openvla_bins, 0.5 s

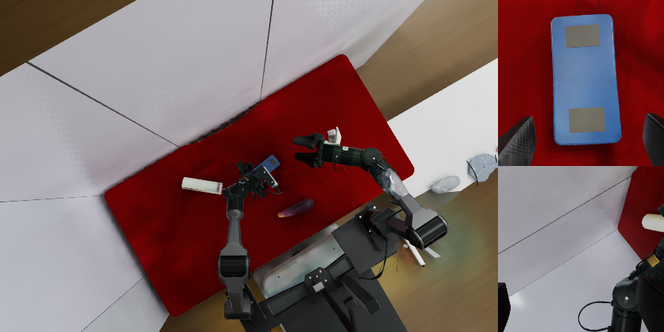R 159 -57 1087, -94 -16 29, 17 51 84, 83. L 39 32 1361, 38 -27 89, 61 79 -2, 73. Camera 1423, 0 -6 -100

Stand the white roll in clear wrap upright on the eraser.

128 128 128 128 128 128 216 88 140 111 119 68 166 183
